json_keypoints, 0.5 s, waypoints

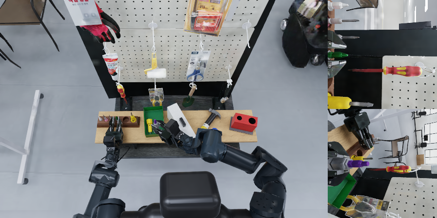R 435 102 303, 61 70 -36, 76 -65 0, 20. L 509 317 208, 100 -2 0, -2 -100 0, 22. Camera 15 48 1322, 44 1 -90, -1 -100 -2
{"right": {"points": [361.6, 17.4, 345.9, 419.8, 115.1, 302.6, 450.1, 88.8, 302.7]}, "left": {"points": [388.9, 319.1, 208.1, 508.5, 296.1, 208.0, 509.3, 337.7, 207.9]}}

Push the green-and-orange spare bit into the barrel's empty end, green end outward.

{"right": {"points": [361.3, 17.4, 345.7, 427.3, 108.5, 302.6, 442.4, 95.4, 302.7]}, "left": {"points": [395.5, 318.3, 207.7, 515.3, 306.3, 207.7, 515.6, 326.3, 207.6]}}
